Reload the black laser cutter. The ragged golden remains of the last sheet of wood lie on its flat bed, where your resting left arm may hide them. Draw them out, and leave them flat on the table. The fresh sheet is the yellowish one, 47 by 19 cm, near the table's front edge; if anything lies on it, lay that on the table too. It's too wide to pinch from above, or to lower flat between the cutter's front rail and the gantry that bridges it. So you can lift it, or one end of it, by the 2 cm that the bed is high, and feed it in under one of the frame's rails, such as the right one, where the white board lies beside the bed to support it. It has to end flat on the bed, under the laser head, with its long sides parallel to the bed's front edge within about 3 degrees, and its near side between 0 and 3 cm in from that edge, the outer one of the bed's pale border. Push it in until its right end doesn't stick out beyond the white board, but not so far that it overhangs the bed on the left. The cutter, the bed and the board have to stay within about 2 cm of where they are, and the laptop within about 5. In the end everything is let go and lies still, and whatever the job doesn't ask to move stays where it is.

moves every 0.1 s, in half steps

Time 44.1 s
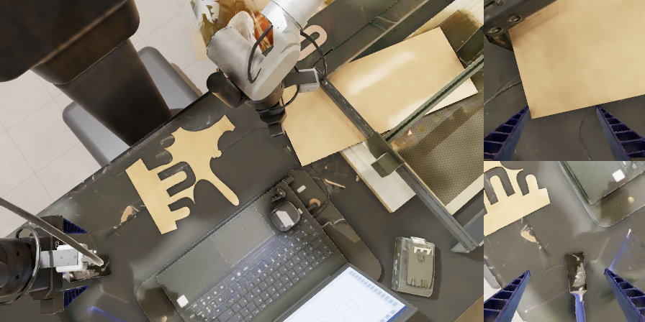C578 R419690240537593504512500401104e342587248 L519709324533594508520501402093e532610364

L527498463500488500500e499486470
L526498451498488499500
L525498456498486499500
L527498454498486499500
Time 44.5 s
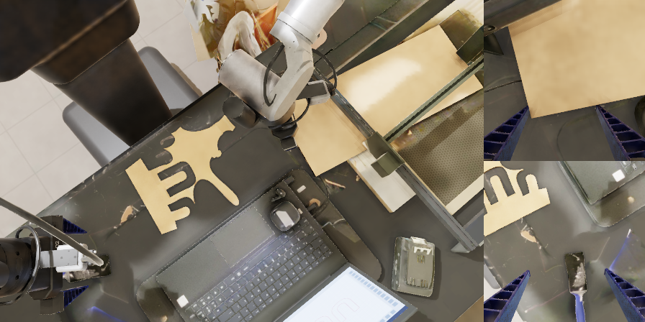C578 R419690240537593504512500401104e342587248 L524710316532594511529501404093e531609359

L528498456498488499500
L528498456498488499500
L530496457498486499500
L530496457497486500500
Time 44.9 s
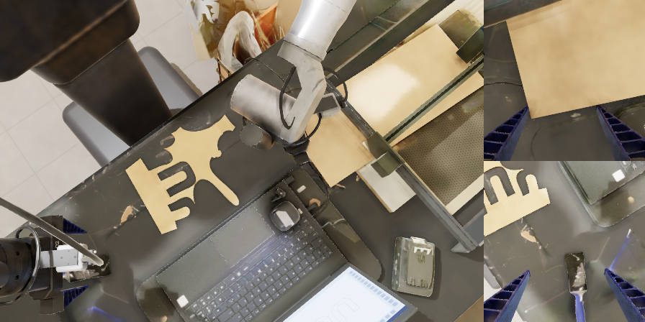C578 R419690240537593504512500401104e342587248 L529709308531594513538501407093e529610353

L531498458497486500500
L534498474500490500500
L536498486500492500500
L539498507
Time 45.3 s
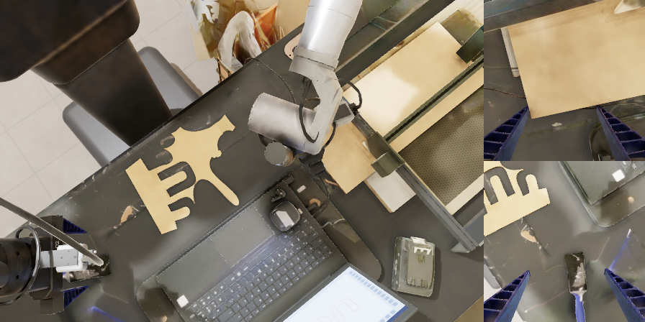C578 R419690240537593504512500401104e342587248 L536709304530594515543501410093e528610351

L538498520
L539498531e514480523
L535500530e513480522
L539498529
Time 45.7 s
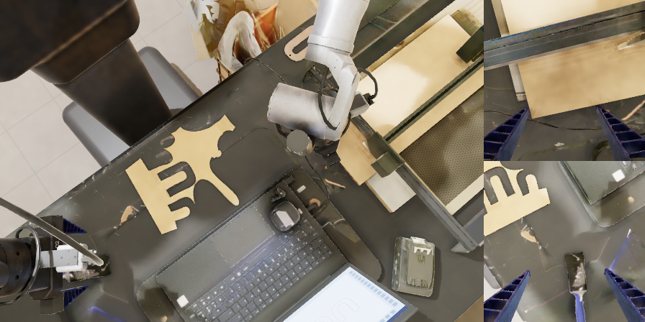C578 R419690240537593504512500401104e342587248 L544709310530594515544500410093e531607355

L537498530
L536500532
L535502530
L524502521
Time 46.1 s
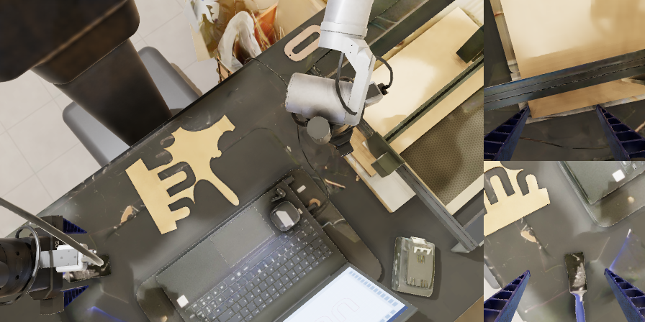C578 R419690240537593504512500401104e342587248 L551709315530594515544500410093e532605360

L518500516
L506500505
L505500504
hold
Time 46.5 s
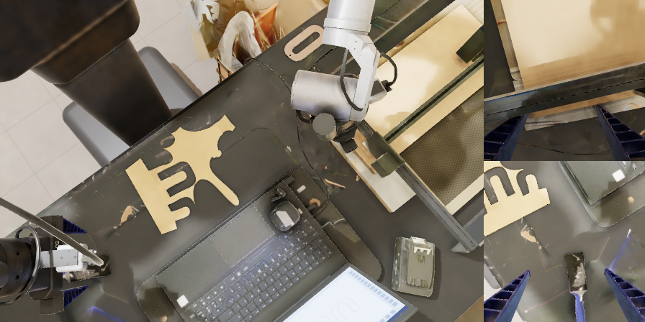C578 R419690240537593504512500401104e342587248 L552709316530594515544500410093e533605361

hold
L492498501500500500507
L483496501500500500506
L460478500500500500508
L445462502500500500505
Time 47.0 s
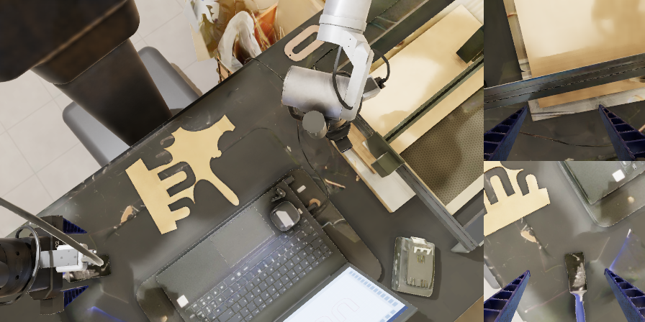C578 R419690240537593504512500401104e342587248 L547707317530594516545500411101e533603362

L425438504
L417424507
L415420506
L417424507
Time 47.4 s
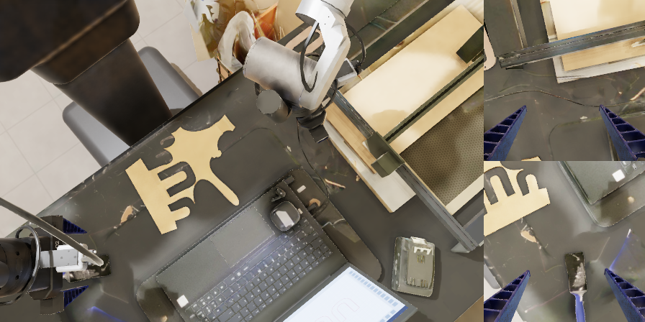C578 R419690240537593504512500401104e342587248 L531692319530594516545501411103e535597363

L441444504
L462462501
L483482501
L496492499
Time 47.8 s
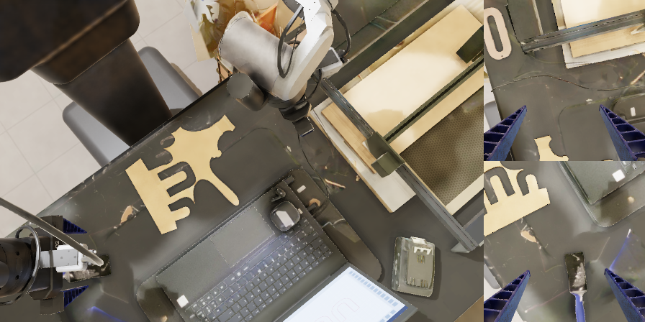C578 R419690240537593504512500401104e342587248 L524686320530594515544500410103e535594363

hold
hold
hold
hold
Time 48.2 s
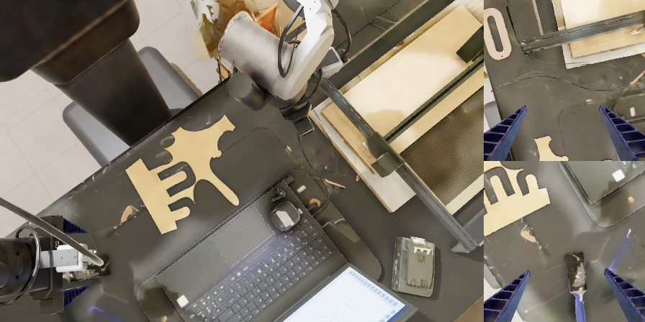C578 R419690240537593504512500401104e342587248 L524686320530594515544500410103e535594363

hold
hold
hold
hold
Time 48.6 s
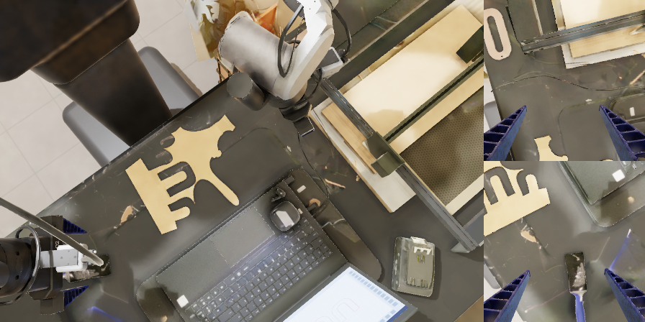C578 R419690240537593504512500401104e342587248 L524686320530594515544500410103e535594363

hold
hold
hold
hold
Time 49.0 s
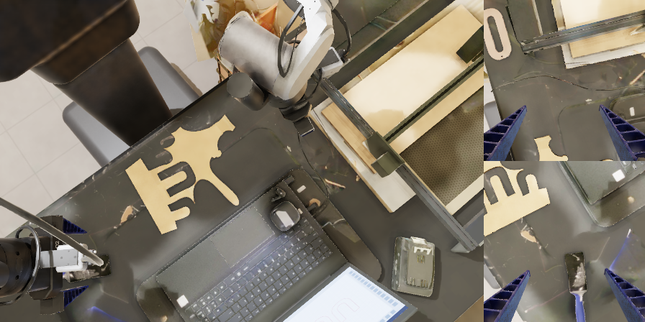C578 R419690240537593504512500401104e342587248 L524686320530594515544500410103e535594363

done
